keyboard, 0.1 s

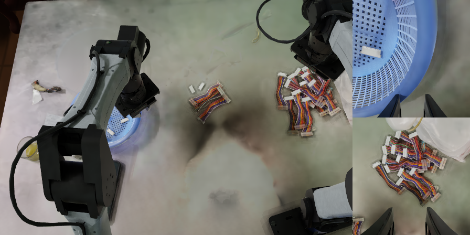R 221 671 357, 18 97 16, 69 0 -72, 31. L -177 805 331, -1 100 -5, 79 4 61, 24. Camera 864, -10 93 36, 99 11 0

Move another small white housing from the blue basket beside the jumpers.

L> a10 s5 q1
